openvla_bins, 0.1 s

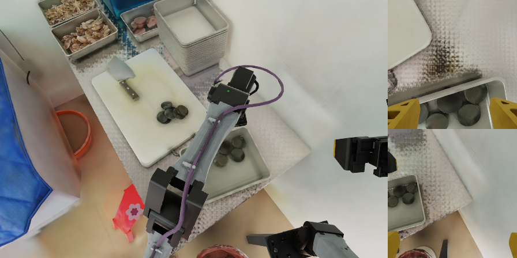R 336 25 424, -1 -25 97, 100 -9 -2, 93. L 102 -28 709, 8 13 99, 98 -16 -6, 58. Camera 750, 0 -44 -90

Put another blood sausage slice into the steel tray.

128 128 128 128 128 128 255 112 118 133 131 118 144 157
